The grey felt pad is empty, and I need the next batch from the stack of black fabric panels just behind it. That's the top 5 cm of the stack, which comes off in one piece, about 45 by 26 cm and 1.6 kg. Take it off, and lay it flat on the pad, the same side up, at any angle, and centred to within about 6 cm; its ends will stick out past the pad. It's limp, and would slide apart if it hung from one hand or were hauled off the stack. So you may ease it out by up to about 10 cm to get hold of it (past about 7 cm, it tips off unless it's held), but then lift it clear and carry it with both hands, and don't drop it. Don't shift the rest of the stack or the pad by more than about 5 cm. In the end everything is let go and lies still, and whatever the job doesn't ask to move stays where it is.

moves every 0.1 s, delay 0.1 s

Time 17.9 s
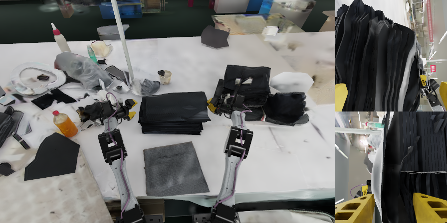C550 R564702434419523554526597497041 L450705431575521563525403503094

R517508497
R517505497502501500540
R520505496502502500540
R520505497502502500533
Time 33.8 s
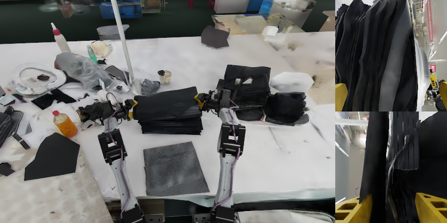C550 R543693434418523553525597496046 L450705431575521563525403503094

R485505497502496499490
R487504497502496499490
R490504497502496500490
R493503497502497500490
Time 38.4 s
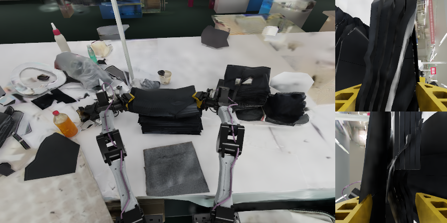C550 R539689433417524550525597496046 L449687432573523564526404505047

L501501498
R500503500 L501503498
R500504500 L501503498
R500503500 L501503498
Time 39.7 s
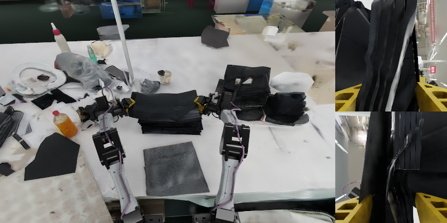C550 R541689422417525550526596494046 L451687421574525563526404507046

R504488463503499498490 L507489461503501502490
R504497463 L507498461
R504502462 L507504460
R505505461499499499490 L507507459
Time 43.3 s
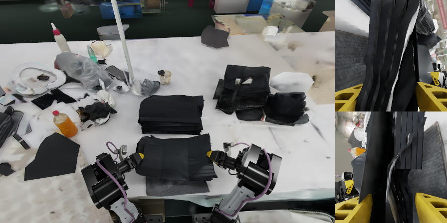C550 R554713350420532551542590509045 L467711348573528562541409493046

R494520482489501511490 L501523486488497492490
R494518482488501511490 L501522486488497492490
R494518482488501511490 L501522486488497492490
R494518481488501511490 L501522486488497492490
R494518482488501511490 L501522486488497492490
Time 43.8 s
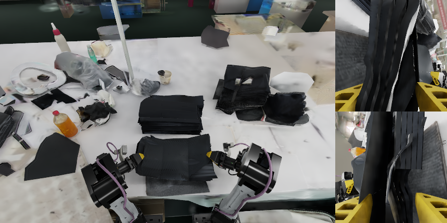C550 R554714350420531551542590510045 L467712348573528562541409492046

R494517482488501510490 L501520486488497492490
R493512484488501509490 L501515489489497493490
R493507487489501509490 L501510492490498494490
R492503489490501508490 L501505494492498495490
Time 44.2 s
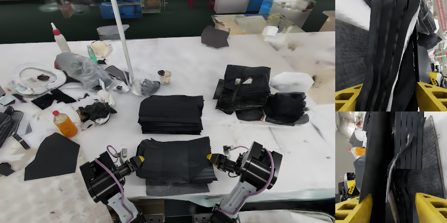C550 R555718348420531551540591508045 L467716346573528562539408496046

R492502490491501507490 L502504496493499496490
R492500492492500507490 L502502497494499496490
R493500493493500506490 L503502497494499497490
R494499495493500506490 L503502498495499497490
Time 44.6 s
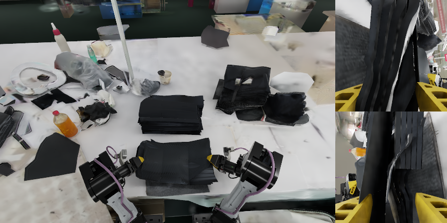C550 R555718347420531551539592506045 L466716345573528562538407498046

R494499496494500505490 L503502498496500497490
R494499497495500504490 L503501498497500498490
R494499497496500504490 L503501498497500498490
R494499497496500504490 L504501498497500498490
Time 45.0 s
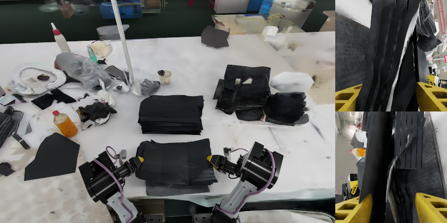C550 R555718346420531551538593504045 L466717345573529562537407500046

R495499497496500504490 L504501498
R495498497497500504490 L504501498
R495498497497499503490 L504501498
R495498497497499503490 L504501498
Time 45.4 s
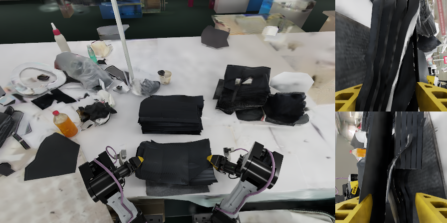C550 R555718346420531551537593503045 L466717345572529563536407501046

R494506497497499502490 L504509498498501500490
R494515498497499500490 L505517498499501502490
R493525498497499498490 L506527498499501504490
R493532498498499496490 L506533497499501506490
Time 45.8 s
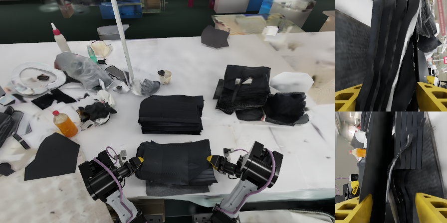C550 R555722346420531551538593502045 L466720345572530563536407502046

R494531499498499494490 L504532498499501508490
R495528500499499493490 L504529499500501509490
R496519501500499493514 L503519500500501508514
R497519499499498492512 L503515498500502509511
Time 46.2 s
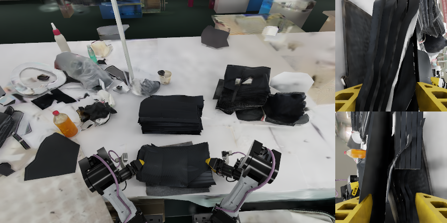C550 R554727346421532552538592501046 L466726345571532563539408503046

R501518499498497490520 L499514497500502511520
R505516497493499492509 L493511499504504515509
R513515497490500494507 L482510500507505516507
R520515496488501495500 L473509502508505517500
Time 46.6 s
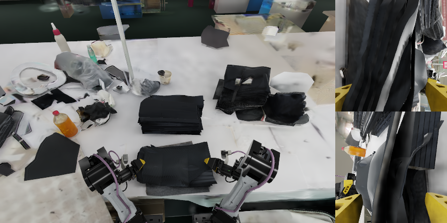C550 R554727346421531553543590511067 L466727344572533562533406512067

R528515497488501496500 L464510501510505518500
R534515496489502495500 L464509499511507517500
R536514495489501494500 L468507497511508517500
R532512491487499495500 L472508493509510517500
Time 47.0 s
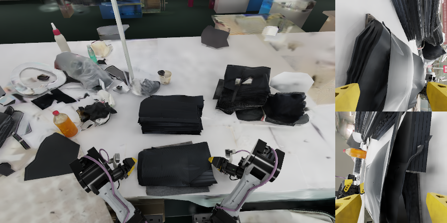C550 R562726349422529555543589513069 L454726346569533565533406512069

R523508484482497496516 L481501489506511516516
R517503479479496498516 L484493488506511516516
R512487478478496498518 L491477488505511516519
R509474477477495498511 L495465488505512517511
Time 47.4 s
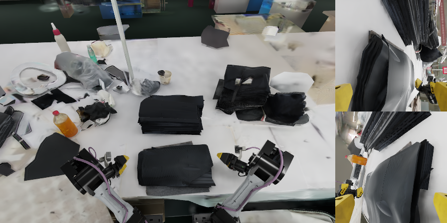C550 R572720352424526560544588517086 L445721346568531567532406511086

R502483478477494497505 L499474490505512518506
R499498478478493497500 L501490491505512519500
R495516477476494498500 L504509489504511517500
R495523477476494498500 L503517489503511517500
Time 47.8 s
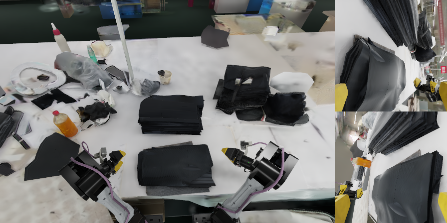C550 R574708352425526560544588518094 L443709346568530566532406510094

R496525478477494496500 L502518491505511518500
R497525479477494496500 L501518492505511519500
R497525480479494495500 L501518492505510518500
R498524481481494495500 L501516493504509516500
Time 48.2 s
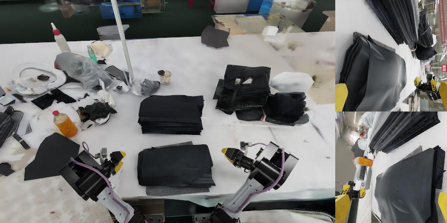C550 R574708351424527559542590514094 L444709345569532565534407509094

R498522484484494494500 L501514494504508514500
R498520486487494494500 L501510496503507511500
R498517488490494494500 L500506497503505508500
R498515490492495494500 L500503499502503505500
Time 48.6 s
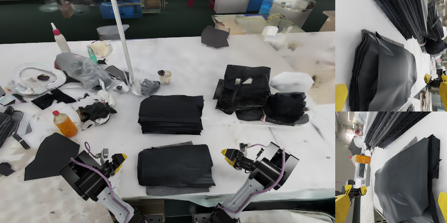C550 R574711349423533555542590506094 L444713344569538562544410506094

R499512492494495495500 L500501500502501502500
R499509494496496496500
R500506496498498497500
R500504499
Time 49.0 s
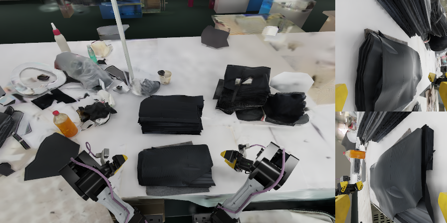C550 R574714347423539550546589502094 L443714343569540561548412503094

hold
hold
hold
hold
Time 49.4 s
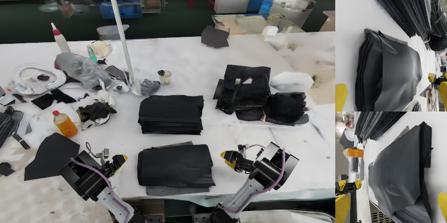C550 R574714346423540550547588502094 L444714343569540561548412503094

hold
hold
hold
hold
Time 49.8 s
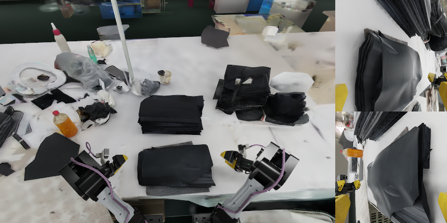C550 R574714347423540550548588502094 L444714343569539561548412503094

hold
hold
hold
hold
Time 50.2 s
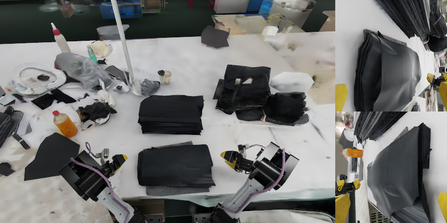C550 R574714347423540550547588502094 L444713343569539561547412503094

hold
hold
hold
hold
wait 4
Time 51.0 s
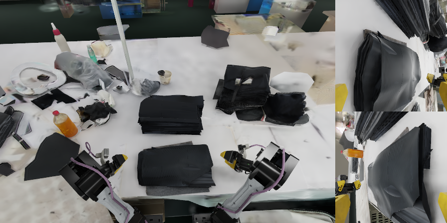C550 R574714347423540550547588502094 L444713343569539561547412503094

hold
hold
hold
hold
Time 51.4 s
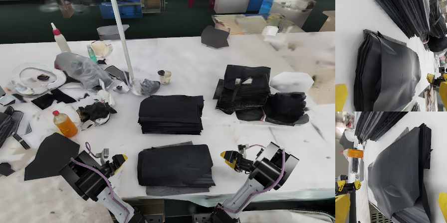C550 R574714347423540550547588502094 L444713343569539561547412503094

done
